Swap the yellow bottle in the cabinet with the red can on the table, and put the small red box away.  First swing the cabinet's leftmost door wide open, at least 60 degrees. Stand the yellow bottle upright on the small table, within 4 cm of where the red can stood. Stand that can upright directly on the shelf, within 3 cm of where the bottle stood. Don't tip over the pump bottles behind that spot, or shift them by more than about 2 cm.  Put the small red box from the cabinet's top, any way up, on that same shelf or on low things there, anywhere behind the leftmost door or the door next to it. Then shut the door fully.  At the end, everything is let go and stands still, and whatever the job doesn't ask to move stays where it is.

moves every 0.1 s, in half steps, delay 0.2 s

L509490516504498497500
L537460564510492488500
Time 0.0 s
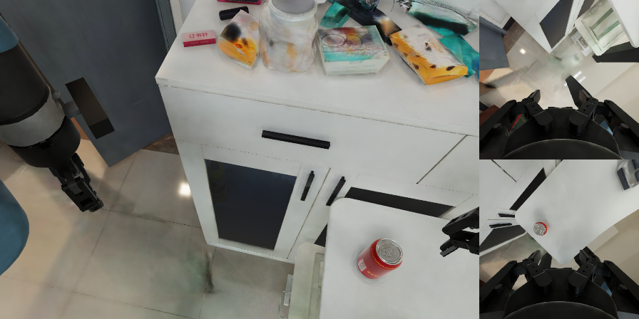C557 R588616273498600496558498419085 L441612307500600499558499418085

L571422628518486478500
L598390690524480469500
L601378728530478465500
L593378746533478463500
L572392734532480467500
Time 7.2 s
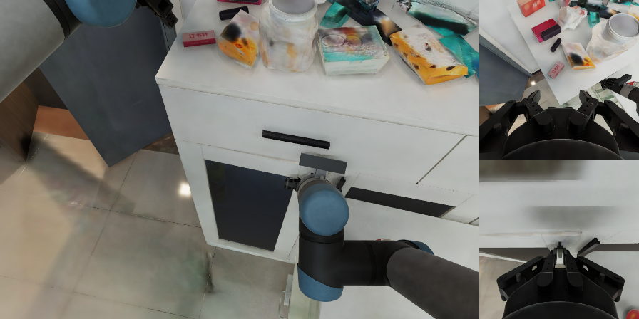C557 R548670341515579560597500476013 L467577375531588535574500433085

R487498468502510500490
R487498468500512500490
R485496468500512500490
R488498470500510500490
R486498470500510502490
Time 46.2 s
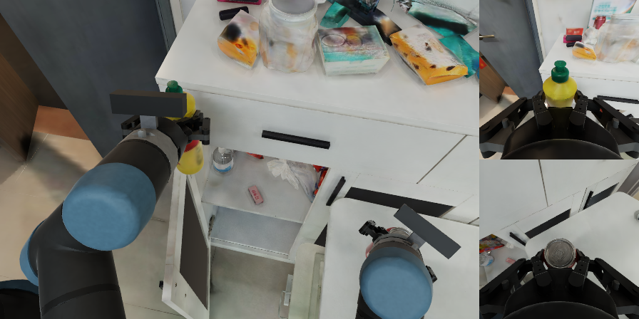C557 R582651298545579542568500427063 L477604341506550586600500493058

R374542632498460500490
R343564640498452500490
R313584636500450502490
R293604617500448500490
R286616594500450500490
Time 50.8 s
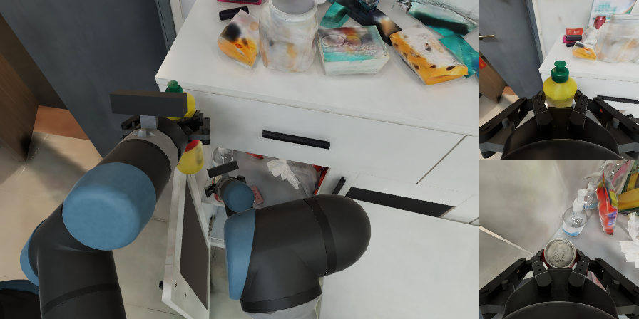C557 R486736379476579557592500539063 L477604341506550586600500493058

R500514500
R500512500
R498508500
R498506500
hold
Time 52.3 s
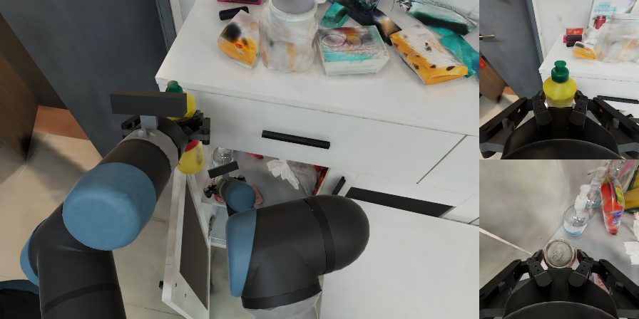C557 R486738379475579556592500540074 L477604341506550586600500493058

R504462491
R504462491500506500500
R502460491
R501470496
R500482498
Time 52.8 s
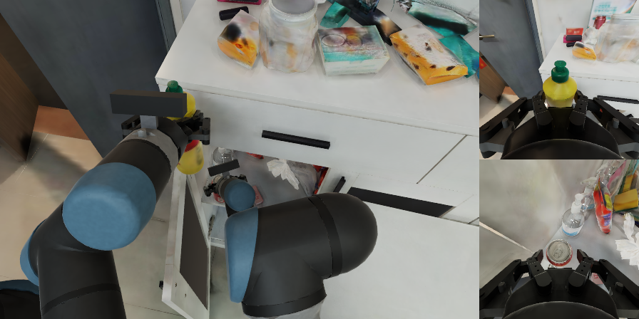C557 R487731377477579557593501536074 L477604341506550586600500493058

R500492500
R500492500
R500494500
hold
hold
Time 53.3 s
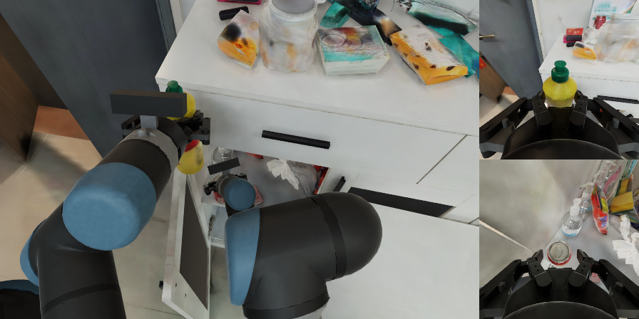C557 R488728376478579557593501536074 L477604341506550586600500493058

hold
R504490491500504498500
R518464466497514495500
R537428429495526487500
R557394388492536481500
R577372354493542477500
R592360330497544476500
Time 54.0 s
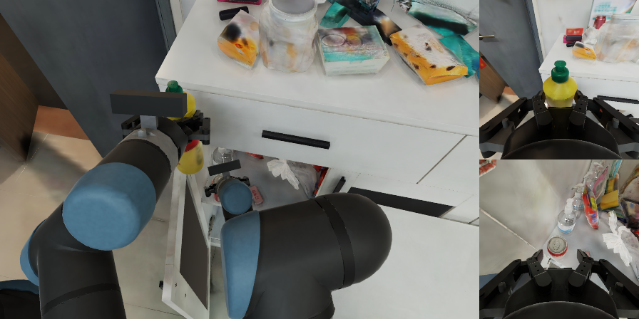C557 R492720368488581557597496526074 L477604341506550586600500493058

R600364320501544473500
R600382327503538475500
R585408356506530478500
R558442405505518487500
R524474458503508495500
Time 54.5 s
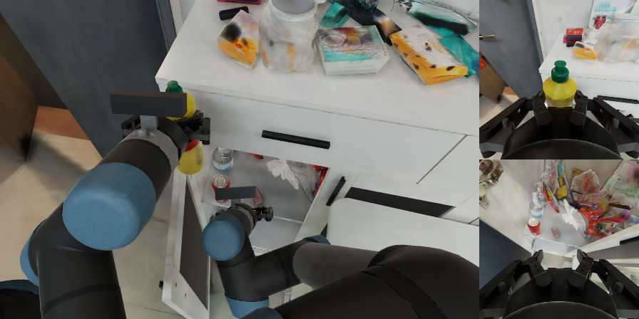C557 R512692331522581555597478494074 L477604341506550586600500493058

R506494489
hold
hold
hold
hold
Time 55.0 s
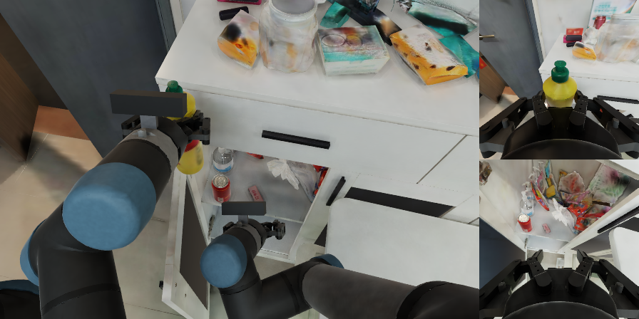C557 R518687322528579555596474488074 L477604341506550586600500493058

R503496505
R509486514498500500500
R522470526494500501500
R535450540491502504500
R551430549489502504500
R564412554489500506500
R578396552489500506500
R589382547487500509500
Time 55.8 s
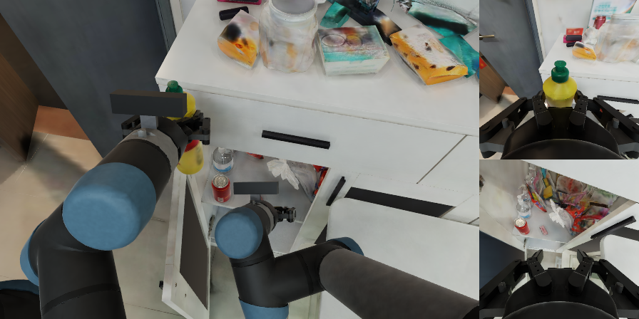C557 R525677329527583550596475489074 L477604341506550586600500493058

R597368535488500511500
R605358524488498513500
R607348505491498514500
R606344489491500514500
R600342472493500514500
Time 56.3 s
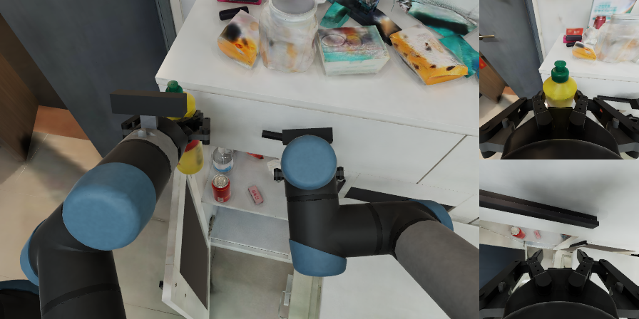C557 R546650336520589541598482492074 L477604341506550586600500493058

R591348457495500513500
R581354445497498515500
R567366437499500515500
R554380434500500512500
R540398437502500510500
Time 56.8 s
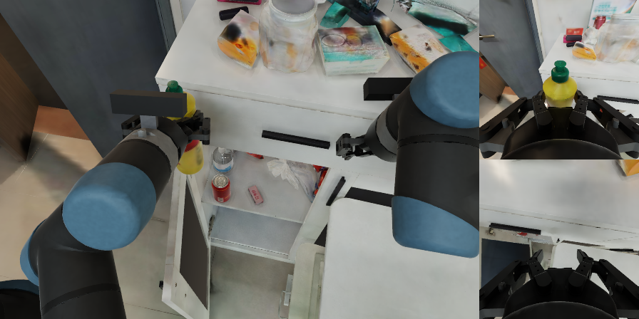C557 R566617328509593536599493493074 L477604341506550586600500493058

R527416443502500508500
R518438458501500506500
R511460473
R506480489
R502492500
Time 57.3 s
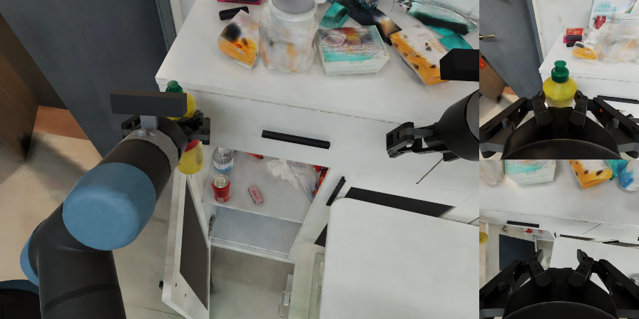C557 R574597315503593537600500492074 L477604341506550586600500493058

hold
hold
hold
hold
hold
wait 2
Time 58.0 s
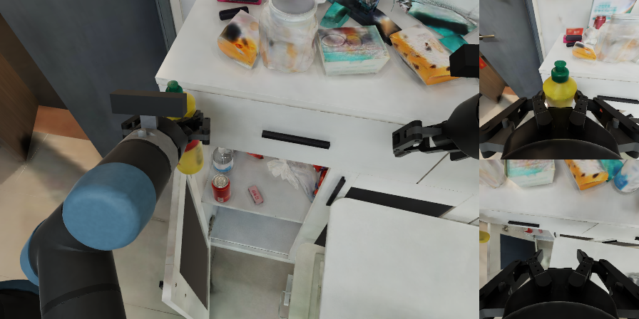C557 R574596314503593537600500492074 L477604341506550586600500493058

L516504499500504500490
L562514496496516499490
L628530486490534500490
L694544473486554501490
L743558453486568503490
L775568428490580500490
L786576401494586499490
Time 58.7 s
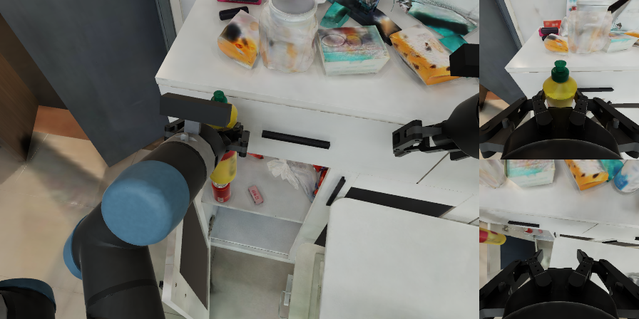C557 R574596314503593537600500492074 L501610338525555580596499471058

L685550428498558498490
L677552415502558498490
L677556397505564493490
L722578357508584490490
L677570364510572490490
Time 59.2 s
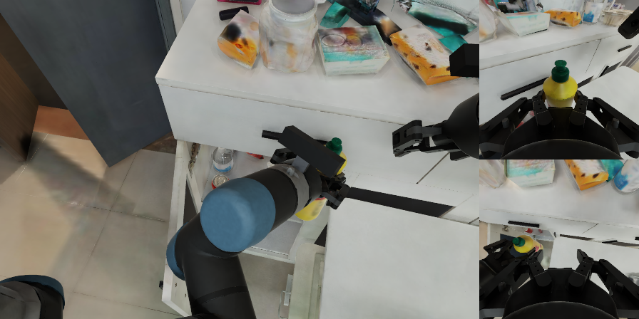C557 R574596314503593537600500492074 L550623321561557554568497426058

L626556389511556492490
L576534423507536494490
L533514463504518497490
L510502488
L504498497
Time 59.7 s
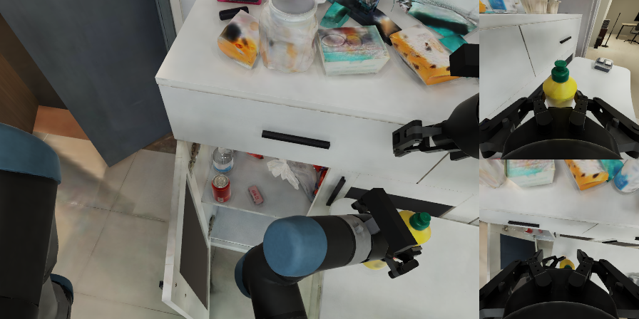C557 R574596314503593537600500492074 L582636297583550524528500404058

L503498495
L501498496
hold
hold
hold
L500512500
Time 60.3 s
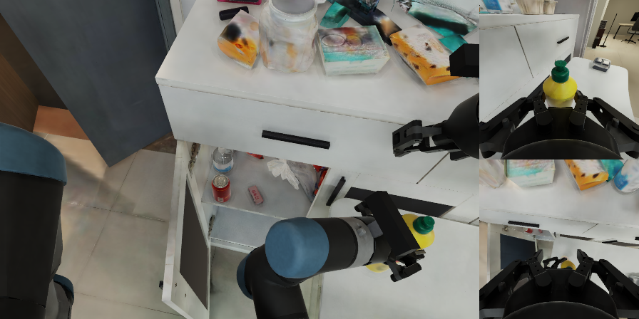C557 R574596314503593537600500492074 L583636296583550523527500404058

L500524500
L500534500
L500536500
L500524500
L498520500
L498516500
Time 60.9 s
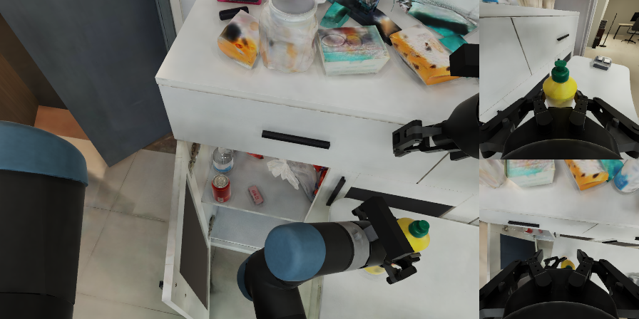C557 R574596314503593537600500492074 L583641296584550523527500404058

L498520500
L500516500
L498512500
L498508500
L498506500
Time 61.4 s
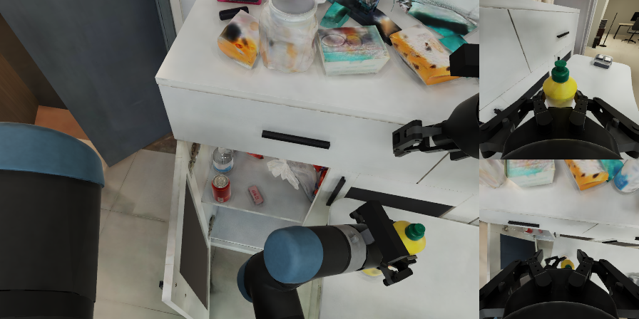C557 R574596314503593537600500492074 L583644296584550523527500404058

L500504500
L498504500498498500518
L498504500500498500518
L500502500500500500518
L502500500500500500512
